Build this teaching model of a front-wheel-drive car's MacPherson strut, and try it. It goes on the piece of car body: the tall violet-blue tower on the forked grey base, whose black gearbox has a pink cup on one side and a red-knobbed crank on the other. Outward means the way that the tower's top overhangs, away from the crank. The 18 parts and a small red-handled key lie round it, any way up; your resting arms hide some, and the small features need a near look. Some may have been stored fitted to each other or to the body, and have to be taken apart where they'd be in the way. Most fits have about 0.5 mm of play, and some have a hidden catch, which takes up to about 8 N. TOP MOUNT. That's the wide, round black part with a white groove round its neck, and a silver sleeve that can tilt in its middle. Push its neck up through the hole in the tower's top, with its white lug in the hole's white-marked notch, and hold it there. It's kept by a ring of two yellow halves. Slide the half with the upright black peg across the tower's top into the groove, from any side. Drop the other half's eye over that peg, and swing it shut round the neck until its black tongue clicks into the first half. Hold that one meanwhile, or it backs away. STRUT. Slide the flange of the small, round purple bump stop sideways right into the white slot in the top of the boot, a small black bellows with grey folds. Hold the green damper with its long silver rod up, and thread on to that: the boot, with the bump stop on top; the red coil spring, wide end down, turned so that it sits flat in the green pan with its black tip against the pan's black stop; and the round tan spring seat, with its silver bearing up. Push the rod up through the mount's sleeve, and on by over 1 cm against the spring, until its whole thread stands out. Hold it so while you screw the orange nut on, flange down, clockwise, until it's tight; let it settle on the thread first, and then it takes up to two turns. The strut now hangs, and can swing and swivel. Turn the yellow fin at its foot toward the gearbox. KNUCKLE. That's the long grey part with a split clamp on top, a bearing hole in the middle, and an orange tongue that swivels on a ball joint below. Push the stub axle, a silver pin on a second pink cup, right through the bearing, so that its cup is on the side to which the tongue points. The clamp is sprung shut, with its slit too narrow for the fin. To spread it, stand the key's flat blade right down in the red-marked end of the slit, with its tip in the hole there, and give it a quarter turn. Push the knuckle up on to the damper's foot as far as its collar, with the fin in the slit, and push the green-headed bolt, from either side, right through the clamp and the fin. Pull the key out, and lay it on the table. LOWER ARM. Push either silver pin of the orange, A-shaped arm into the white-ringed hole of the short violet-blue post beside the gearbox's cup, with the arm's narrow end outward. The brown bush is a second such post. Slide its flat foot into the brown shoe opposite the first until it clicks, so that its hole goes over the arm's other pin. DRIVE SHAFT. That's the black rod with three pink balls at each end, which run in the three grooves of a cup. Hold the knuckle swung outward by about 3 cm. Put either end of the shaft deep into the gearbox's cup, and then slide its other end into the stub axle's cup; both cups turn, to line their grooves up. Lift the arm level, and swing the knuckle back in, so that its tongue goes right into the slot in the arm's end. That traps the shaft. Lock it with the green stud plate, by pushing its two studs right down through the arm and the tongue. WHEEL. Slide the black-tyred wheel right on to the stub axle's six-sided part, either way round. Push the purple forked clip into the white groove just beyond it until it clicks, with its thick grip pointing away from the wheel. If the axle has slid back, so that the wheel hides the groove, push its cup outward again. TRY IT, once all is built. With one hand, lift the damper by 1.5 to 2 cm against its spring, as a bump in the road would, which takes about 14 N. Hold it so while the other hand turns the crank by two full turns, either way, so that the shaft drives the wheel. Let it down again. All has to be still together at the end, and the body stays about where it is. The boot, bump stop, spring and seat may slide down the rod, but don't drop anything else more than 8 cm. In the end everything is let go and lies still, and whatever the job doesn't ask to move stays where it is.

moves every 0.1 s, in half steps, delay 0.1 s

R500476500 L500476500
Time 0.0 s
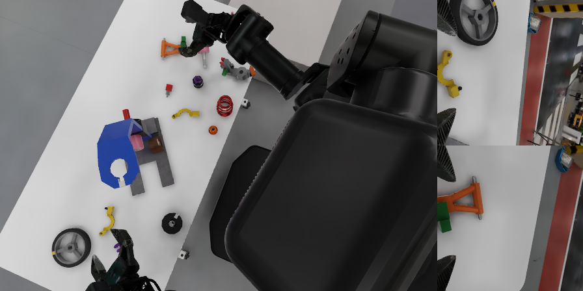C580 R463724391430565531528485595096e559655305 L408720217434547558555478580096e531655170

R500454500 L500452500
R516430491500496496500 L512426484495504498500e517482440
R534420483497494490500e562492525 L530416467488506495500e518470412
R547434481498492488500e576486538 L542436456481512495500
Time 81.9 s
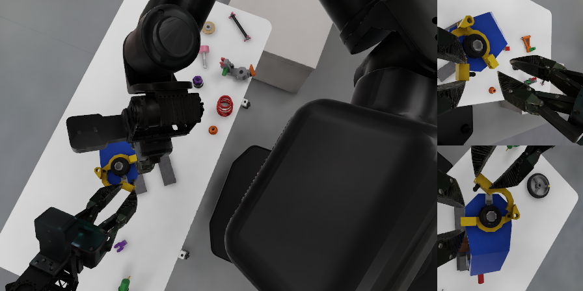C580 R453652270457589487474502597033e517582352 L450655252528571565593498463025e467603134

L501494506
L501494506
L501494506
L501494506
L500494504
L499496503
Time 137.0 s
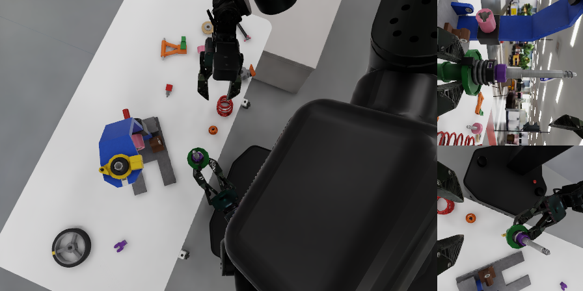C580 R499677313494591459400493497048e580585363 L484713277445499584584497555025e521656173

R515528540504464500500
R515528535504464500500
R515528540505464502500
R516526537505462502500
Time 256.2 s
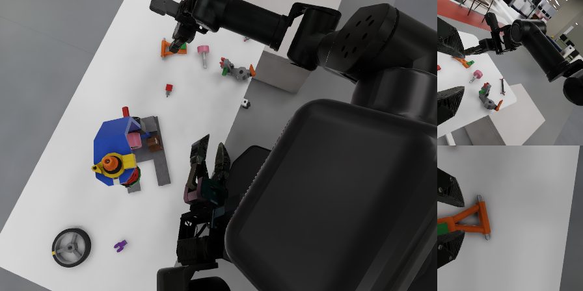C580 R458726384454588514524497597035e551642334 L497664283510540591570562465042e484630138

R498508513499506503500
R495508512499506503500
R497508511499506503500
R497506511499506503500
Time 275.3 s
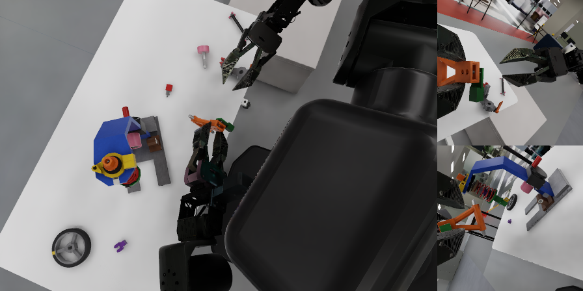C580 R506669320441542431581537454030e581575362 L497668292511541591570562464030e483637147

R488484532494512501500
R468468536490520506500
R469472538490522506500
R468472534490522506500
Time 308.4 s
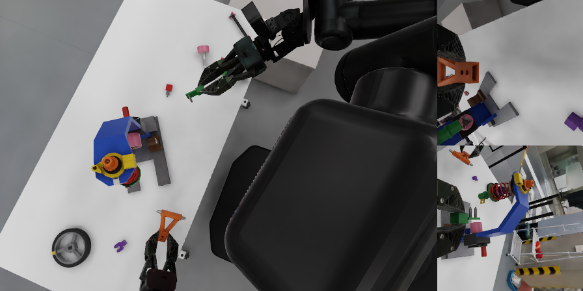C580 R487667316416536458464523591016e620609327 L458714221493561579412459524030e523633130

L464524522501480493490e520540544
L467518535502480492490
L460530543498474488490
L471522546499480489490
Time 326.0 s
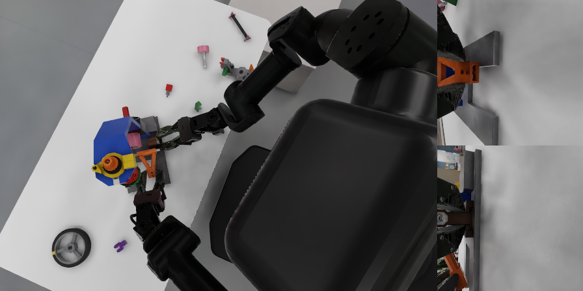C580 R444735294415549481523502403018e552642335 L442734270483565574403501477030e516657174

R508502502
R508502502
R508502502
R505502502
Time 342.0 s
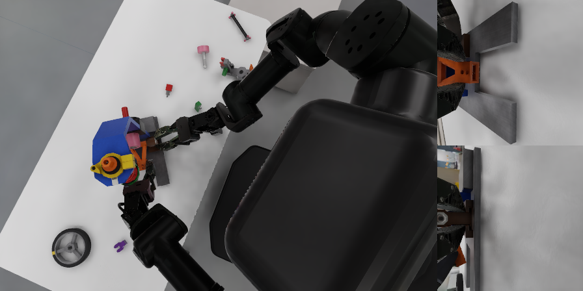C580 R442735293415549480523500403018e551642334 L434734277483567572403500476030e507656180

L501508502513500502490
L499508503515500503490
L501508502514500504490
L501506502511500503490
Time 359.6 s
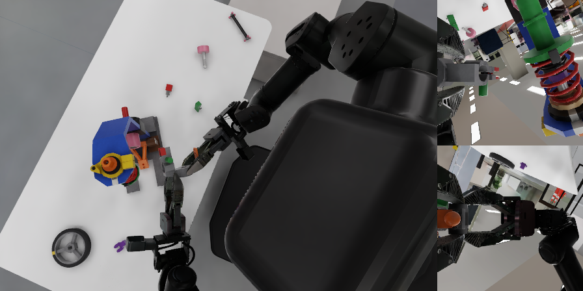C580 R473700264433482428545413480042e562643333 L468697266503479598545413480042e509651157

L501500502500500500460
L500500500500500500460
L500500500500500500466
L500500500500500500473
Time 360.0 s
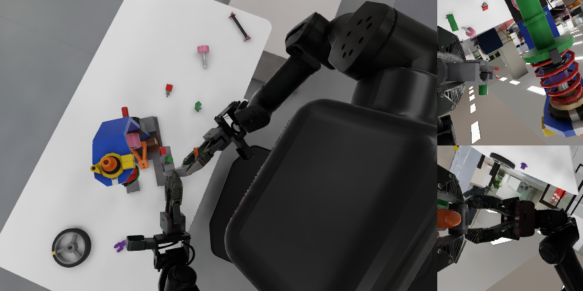C580 R473700264433482428545413480042e562643333 L468697266503479598545413479027e509651157

L500500500500500500473
L500500500500500500473
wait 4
R500500500498500501517
R500500500498500501517
R499500498500500500516
R499502503500500500507
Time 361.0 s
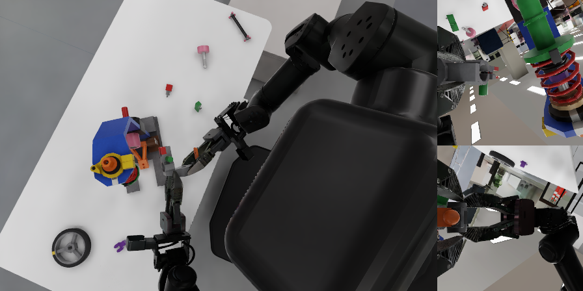C580 R473699263434481428546413481054e562644333 L468697266503479598545413480027e509651157

hold
R500502504
hold
hold
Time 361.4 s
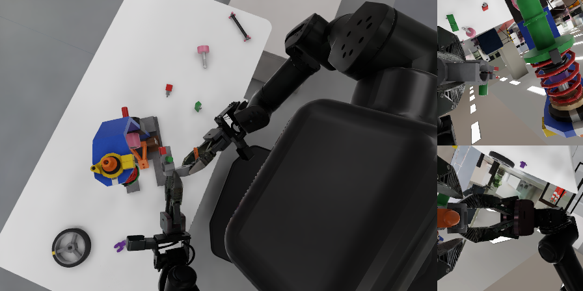C580 R473700264434481428546413481058e562643333 L468697266503479598545413480027e509651157

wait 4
R509502511
R520506523
R535512542503500496500
R546516554
R533512539
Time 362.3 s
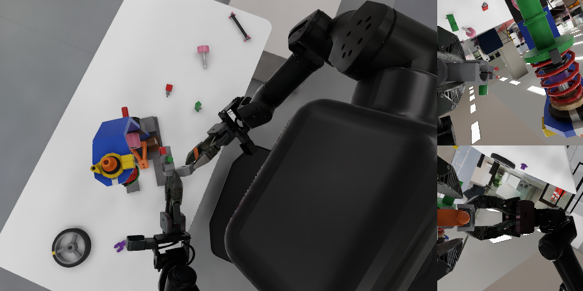C580 R478700269434481428546413481058e564642335 L468697266503479598545413479027e509651157

R523508542502500487496
R524500555504498479500
R527500574508498477500
R522492572508498473500
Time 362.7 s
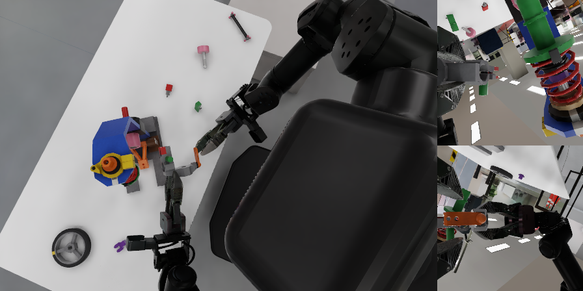C580 R483702279433489427537409480055e568635342 L468697266503479598545413479027e509651157

R517488568509498467500
R508482555509496467494
R500478541508496466494
R490474526508496466494
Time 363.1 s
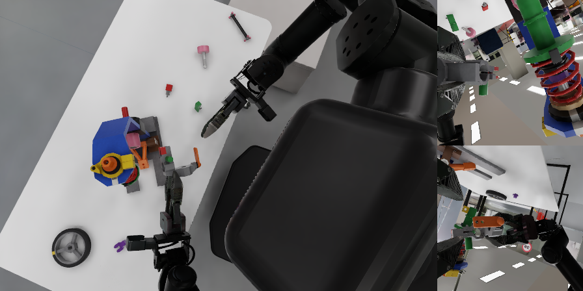C580 R486700291434510426514404475052e572621353 L468697266503479598545413479027e509651157

R484470520509496467500
R481468515509496467500
R479468512509496467500
R478466510510496469500
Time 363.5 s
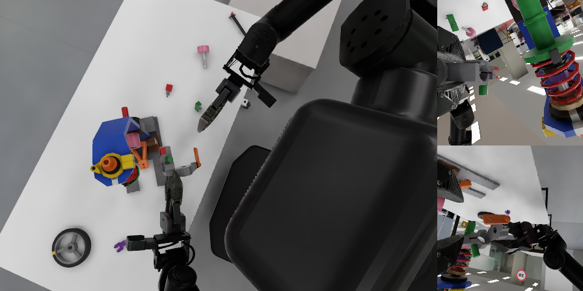C580 R484696294442532425488406469048e572609359 L468697266503479598545413479027e509651157

R478468510510496469500
R478468510509496467500
R476468511508496468500
R475468509508496468500
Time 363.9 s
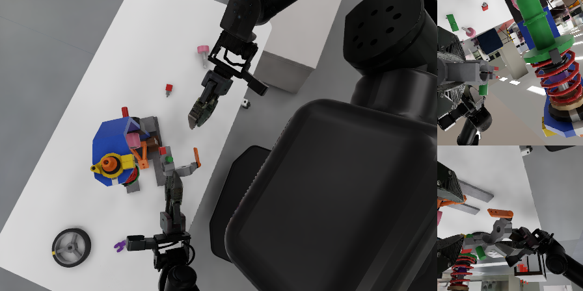C580 R481691296455550427465414463048e569604361 L468697266503479598545413479027e509651157

R475472509509496467500
R474470507510496469494
R474472507509496470494
R475474500508496468494
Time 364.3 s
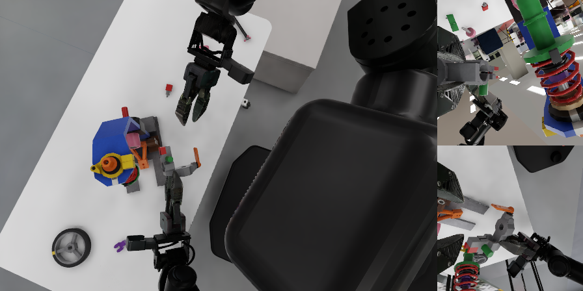C580 R477686298471565429445428457045e562604362 L468697266503479598545413479027e509651157

R476478493508496466500
R472480479508496466500
R469482469509496467500
R469486453506496474493
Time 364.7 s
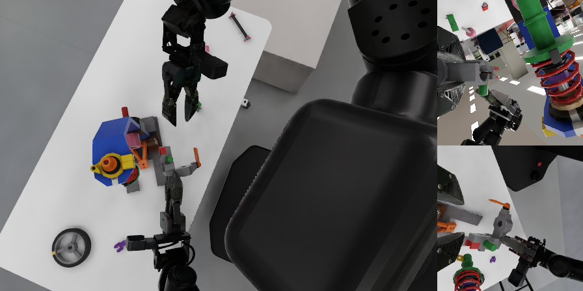C580 R472682295491574433430448452041e551606360 L468697266503479598545413479027e509651157

R474492448504496479494
R482498455504496482495
R484498463504498486500
R490500478502498492500
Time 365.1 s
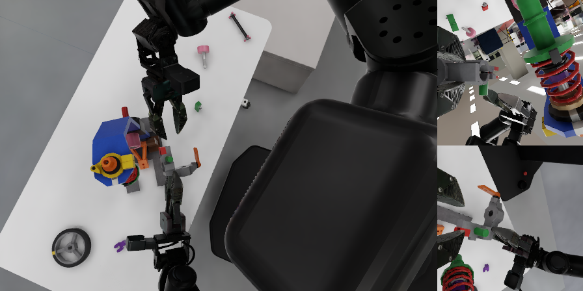C580 R467680286504576435424461449035e540609357 L468697266503479598545413479027e509651157

R494500481502498495500
R496502484503500494500
R497500481502498495500
R497500483502498495500
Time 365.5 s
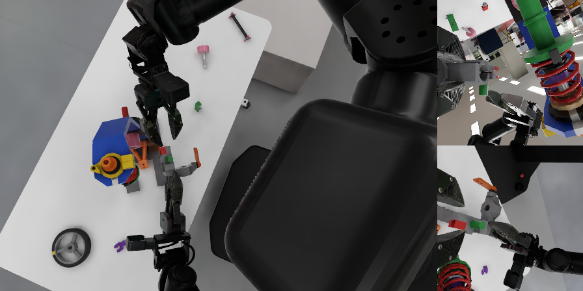C580 R465680282508577436422465448035e535610355 L468697266503479598545413479027e509651157

R495502487502500495500
R496502489502500495500
R498502488502498495500
R500502491
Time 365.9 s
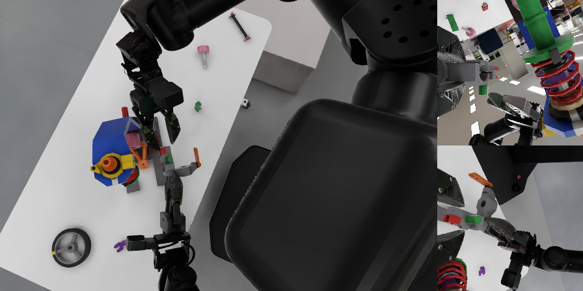C580 R464679279510577437421468448035e532611354 L468697266503479598545413479027e509651157

R500502496
R501504502
R503504501
R504502503
R504502503
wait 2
R504512491501502497500
R508522482
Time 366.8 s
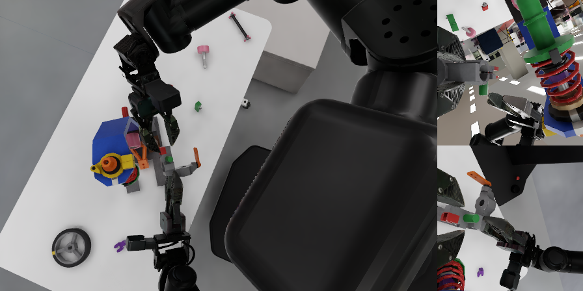C580 R464680279512577437421469447035e531611353 L468697266503479598545413479027e509651157

R509518483
R507516484501500497500
R503518485
R504518482
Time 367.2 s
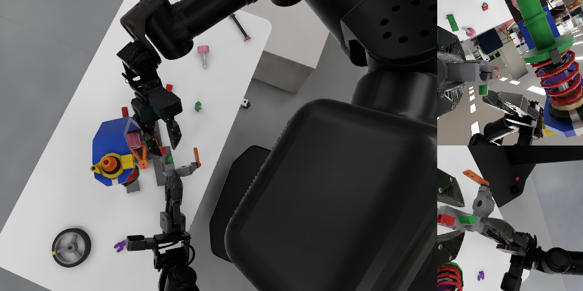C580 R465683276512577438420470448035e531612352 L468697266503479598545413479027e509651157

R504516486
R502514487
R502512492
R502512492
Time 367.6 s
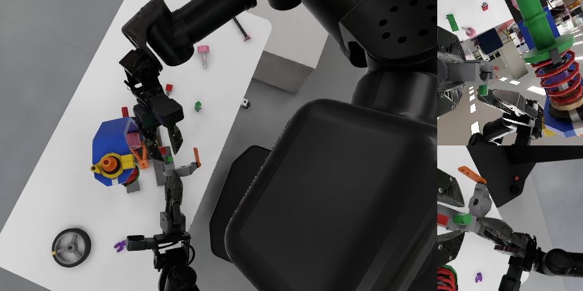C580 R466686273512577438420471447035e530614351 L468697266503479598545413479027e509651157

R501514490
R501512490
R502508495
hold
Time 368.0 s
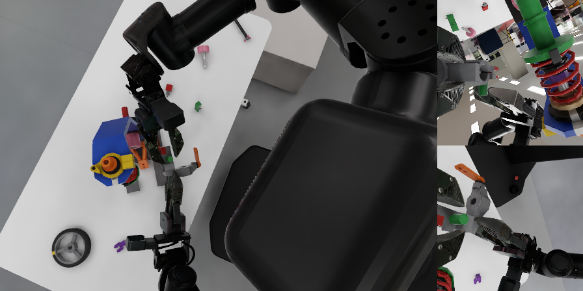C580 R466688272513577438420471447035e530615351 L468697266503479598545413479027e509651157

R500502500500502500465
R500502500500502500465
R500502500500500500475
R500502500500500500485
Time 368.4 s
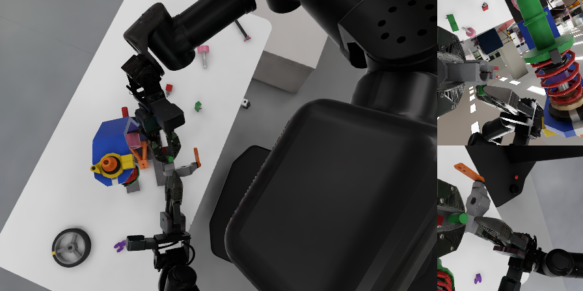C580 R466688272512577438420471448016e530615351 L468697266503479598545413479026e509651157

R500500500500500500485
R500500500500500500485
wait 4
R500498500
R502496499
R504492500
R506490499
R505488497
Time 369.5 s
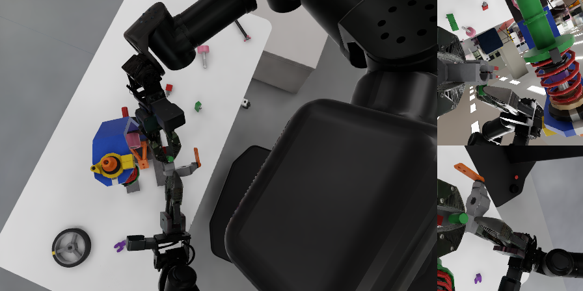C580 R466687272512577438420471448016e530615351 L468696266504479598545413479026e509651157

R507488496
R505488497
R505490497
R503494498
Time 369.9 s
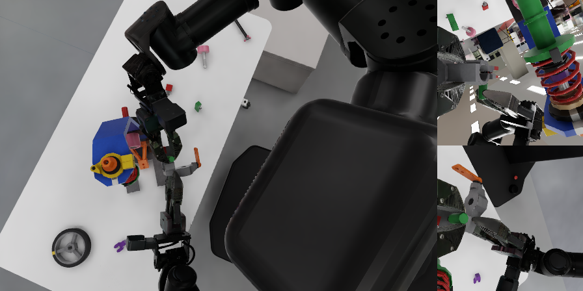C580 R467686271512577438420471448016e531614352 L468696266504479598545413479026e509651157

R502494499
R502496499
R502496499
R502496499
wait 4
R502496499
R505492497
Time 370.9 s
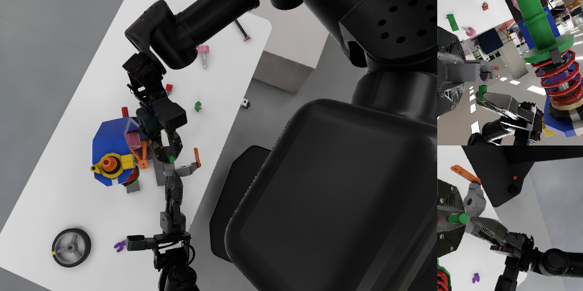C580 R467685271512577438420471448016e531614352 L468697266504479598545413479026e509651157

R507486496
R509482495
R509480495
R509482495
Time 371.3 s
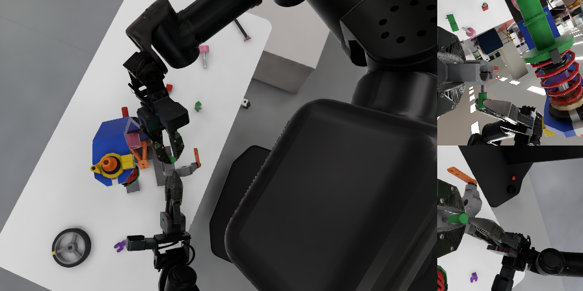C580 R469682270512577438420471448016e533613353 L468697266503479598545413480026e509651157

R506486499
R503488501
R498492501
R497498502
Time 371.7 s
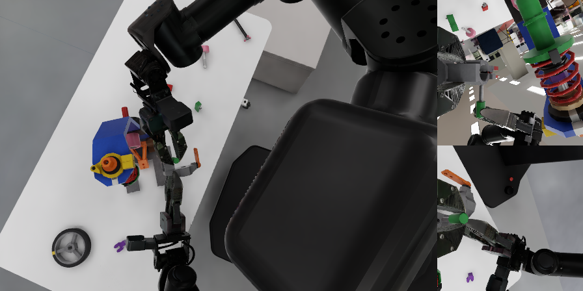C580 R471680270513577437420471447016e534612354 L468697266503479598545413480026e509651157

R495500503
R495500503
R497500502
R495500503
R497500502
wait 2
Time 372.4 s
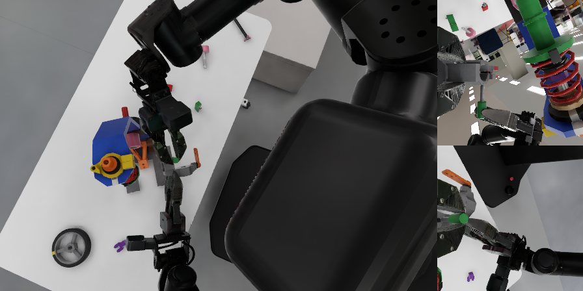C580 R471679270513577438420471448016e534611354 L468697266503479598545413480026e509651157

hold
R508492507501500502490
R517484514505498504490
R521496538509496509490
R524510560513494511490
R527518570515496510490
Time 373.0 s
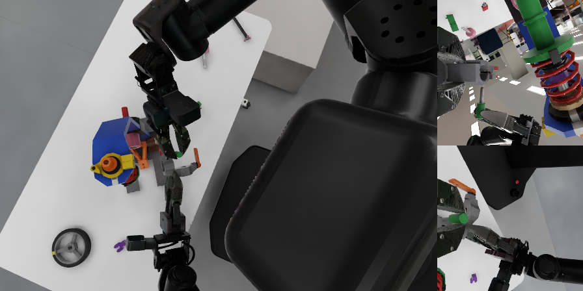C580 R474678275510581442422470445016e538609357 L468697266503479598545413480026e509651157

R517512539507498505490
R519512538507496505490
R523516554512494509490
R528520567515494510490
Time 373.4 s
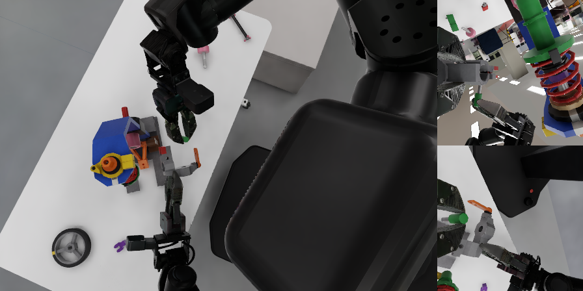C580 R477681286506586449426470440016e545606360 L468697266503479598545413480026e509651157

R520512539508496507490
R520510537507496505490
R525514553512494509490
R528518567513496511490
